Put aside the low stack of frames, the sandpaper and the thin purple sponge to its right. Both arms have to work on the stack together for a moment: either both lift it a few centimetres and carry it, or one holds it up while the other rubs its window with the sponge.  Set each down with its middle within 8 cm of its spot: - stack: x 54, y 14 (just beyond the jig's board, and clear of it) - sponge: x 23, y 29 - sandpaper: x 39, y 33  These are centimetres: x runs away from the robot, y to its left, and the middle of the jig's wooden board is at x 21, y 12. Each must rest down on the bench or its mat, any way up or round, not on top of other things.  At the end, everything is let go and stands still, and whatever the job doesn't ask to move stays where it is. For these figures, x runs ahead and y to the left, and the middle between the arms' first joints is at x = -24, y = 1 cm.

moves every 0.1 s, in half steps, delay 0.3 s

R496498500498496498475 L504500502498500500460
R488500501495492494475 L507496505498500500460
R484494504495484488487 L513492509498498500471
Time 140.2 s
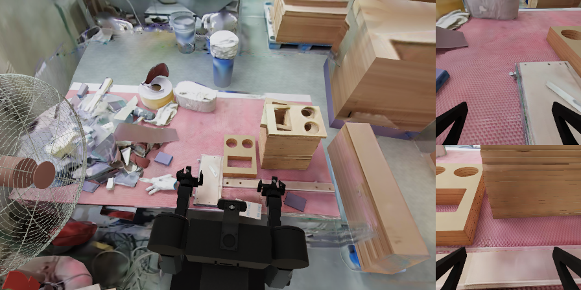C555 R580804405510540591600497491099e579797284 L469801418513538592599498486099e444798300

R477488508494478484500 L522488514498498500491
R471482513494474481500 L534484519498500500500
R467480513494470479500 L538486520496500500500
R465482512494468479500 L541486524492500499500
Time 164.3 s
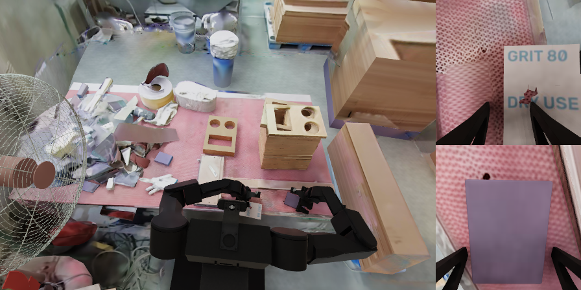C555 R620820377481598510541499591096e646737309 L550820377550586491480501402047e449769372

R502516498500506498480e496512502 L494516499498498504467
R497514494498504498494 L491518493496500504485
R498514496498502498494 L493516491496500504492
R498514496498502500493 L493516491496500504492
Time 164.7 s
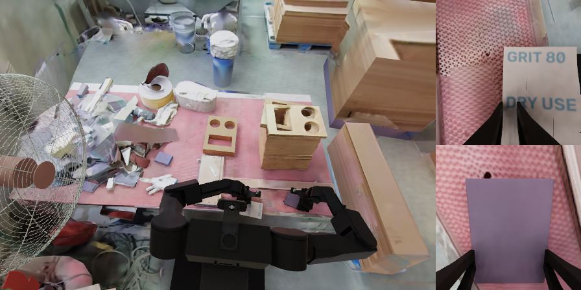C555 R621820376480598510541499591071e646737309 L551819377551586492481502402008e450769372

R498514498 L493514491498500504492
R498504496 L493500495
R498494496 L494484499
R497472494 L493450509
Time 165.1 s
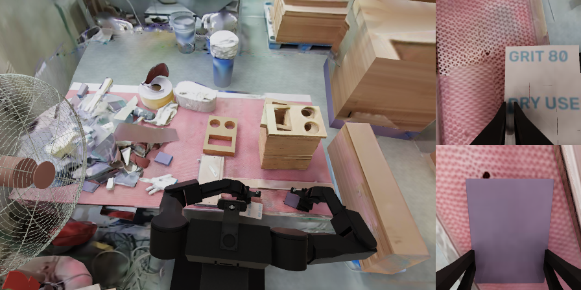C555 R621820376481598510542499591071e646738308 L551820377551586492481502402008e450769372

R495452494 L498416518
R496430498 L498380536503500494492e484470522
R492416503 L491358551505498491492e477458529
R487416511506496499490 L485370546505498489492
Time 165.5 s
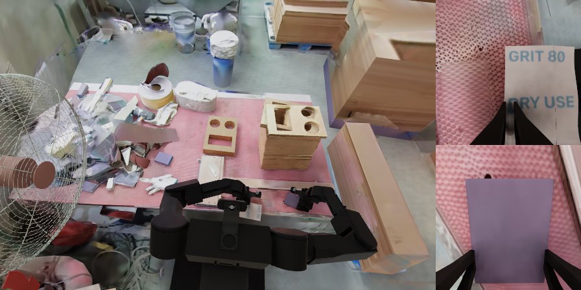C555 R620818375481598508544501590071e646736308 L549816375545588487480496402008e450767373

R487426511506496499490 L476386539507498491492
R487446507504496500504 L475412531505498493492
R489458507 L480430522505500493492e472452525
R492472505 L489454515504498496492e480462520
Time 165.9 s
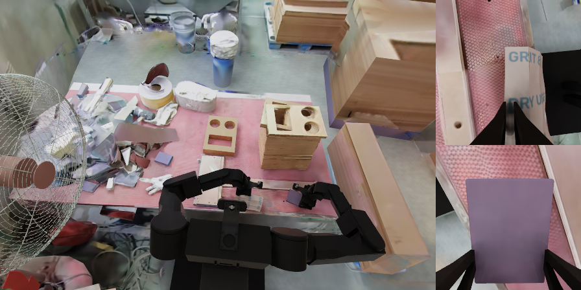C555 R619805375481598508544501590071e648730306 L547795381547588488480497402008e448761378

R494482503502498500490 L489474513506500497492
R496488502 L496484502
R496488500502498502504 L494486503
R496488500 L494486503
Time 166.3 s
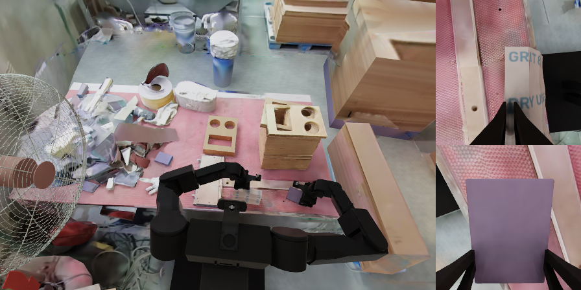C555 R618801376482598509543500590071e649728305 L545788384548587490481499402008e445756381

R498488500 L494486503
R496492500502498500490 L494488503
R496496500 L498490504
R500498500500500500504 L500494502
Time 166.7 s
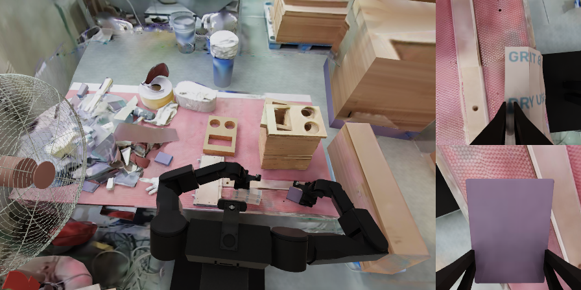C555 R618800376481598509543500590071e649728305 L545788384548587490480500402008e444755381

L500494502
R500498500500500500490 L500494502
L500496504
R500500500500500500504 L500498504
